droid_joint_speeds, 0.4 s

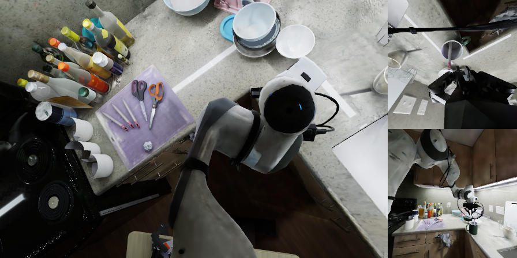R joints -39 19 17 -110 5 151 -25, 659 -265 196, 38 -4 -92, 4 100 -3, 22. Camera 450 -201 852, 14 26 -96, 3 -97 -26

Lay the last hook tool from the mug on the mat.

[-0.05, 0.04, -0.02, 0.07, 0.03, -0.01, -0.02, 0.75]
